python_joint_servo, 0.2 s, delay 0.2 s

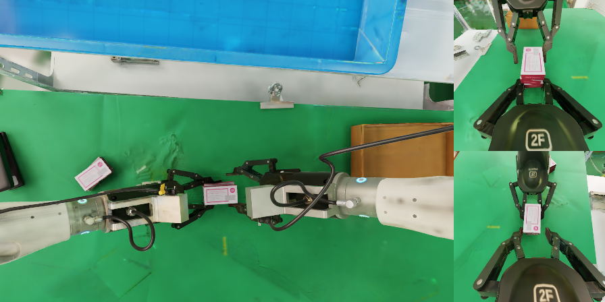R joints 91 -54 -76 51 -62 -68 -5, 378 -78 49, -4 64 -77, 100 7 0, 59. L joints -87 65 124 -32 -10 60 46, 371 -45 15, 5 -85 -53, -100 -6 0, 36. Camera 467 -11 679, -1 -9 -100, -2 -100 9
right.servo_j([1.594, -0.941, -1.334, 0.891, -1.088, -1.188, -0.094])
right.gripper.move(0.059)
left.servo_j([-1.518, 1.137, 2.158, -0.556, -0.183, 1.048, 0.798])
left.gripper.move(0.036)

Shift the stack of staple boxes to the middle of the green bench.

right.servo_j([1.587, -0.938, -1.334, 0.901, -1.088, -1.181, -0.085])
right.gripper.move(0.022)
left.gripper.move(0.026)
